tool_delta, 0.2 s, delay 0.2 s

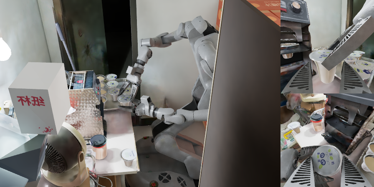R -99 1119 1586, -40 72 -56, -81 0 59, 93. L -106 1158 1579, -84 10 53, 53 0 85, 99. Camera 1298, 0 56 83, 100 0 0

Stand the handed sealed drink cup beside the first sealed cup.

R500501500500500500498 L498500500500499500501
